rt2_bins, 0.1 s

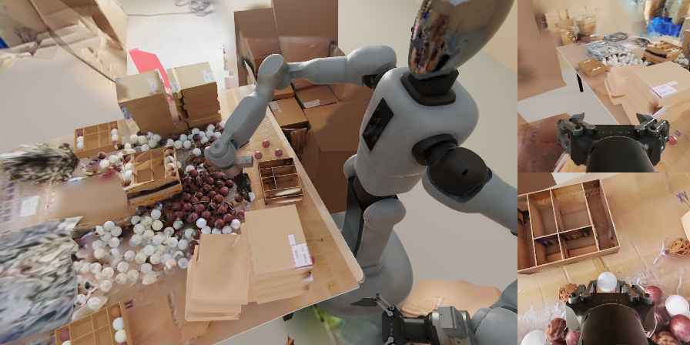R 446 -137 21, -30 8 -95, 27 96 0, 37. L 297 462 334, 75 -29 -59, -37 -93 -2, 102. Camera 528 584 1138, -10 -60 -80, -99 17 -1

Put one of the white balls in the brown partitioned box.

0 129 129 129 128 128 128 179 128 128 128 128 128 128 0
